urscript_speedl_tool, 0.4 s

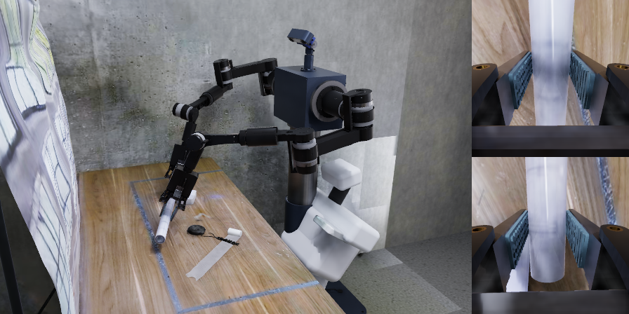R -276 805 1775, -27 94 -22, -96 -28 -2, 36. L -270 807 1546, -42 91 0, -91 -42 -2, 37. Camera 880, 0 34 94, 100 0 0

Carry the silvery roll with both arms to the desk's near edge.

speedl(in_tool([-0.034, -0.026, -0.015, 0.09, 0.01, -0.02]), a=5) # right
rq_move(164) # right
speedl(in_tool([-0.036, -0.035, -0.016, 0.07, 0.02, -0.05]), a=5) # left
rq_move(162) # left
